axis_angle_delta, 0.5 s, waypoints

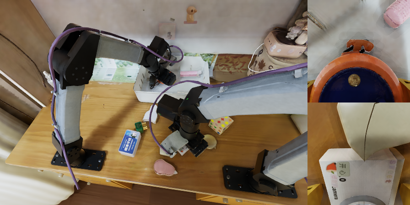R 105 -86 13, 0 -1 -100, 70 71 -1, 82. L 430 19 23, 41 -31 -86, -61 -80 0, 78. Camera -103 -35 543, 57 14 -81, 13 -99 -8

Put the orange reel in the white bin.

right rotation: 0.90 -0.44 0.01 0.1; gripper: 8.3
left position: 0.7 -0.8 0.0; rotation: -0.49 -0.85 -0.22 2.4; gripper: 3.7
